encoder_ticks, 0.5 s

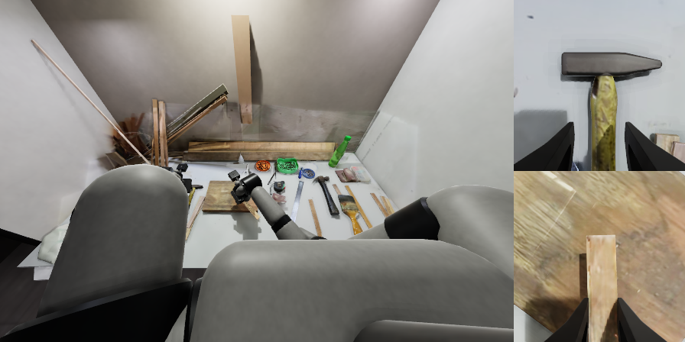R joints 8 -15 -40 -92 -17 72 -1, 476 142 75, 40 27 -88, 59 -81 2, 19. L joints -9 40 0 -81 28 56 -14, 531 430 60, 42 0 -91, 1 -100 0, 35. Torso joints 709. Base. Camera 63 61 676, 70 0 -72, 0 -100 0
2143,1872,1594,999,1852,2864,2040,19,1943,2501,2049,1123,2369,2683,1884,35,709,0,0,2048

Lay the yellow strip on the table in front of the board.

2158,1954,1473,929,1867,2871,2011,0,1943,2501,2049,1123,2369,2683,1884,36,709,0,0,2048
